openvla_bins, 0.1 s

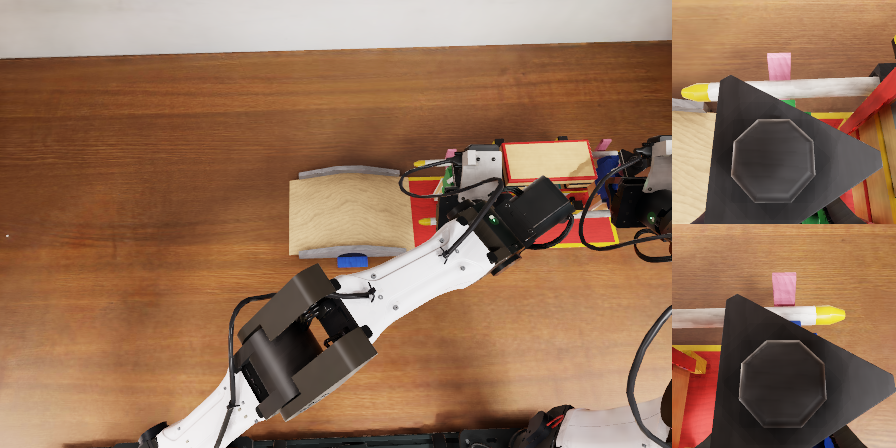R 452 -63 757, -2 -43 90, 100 -3 1, 30. L 195 -49 755, -1 -42 91, 100 -3 0, 30. Camera 793, 0 -36 -93

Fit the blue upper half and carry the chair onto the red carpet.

128 128 128 128 129 128 0 128 128 128 128 128 128 0
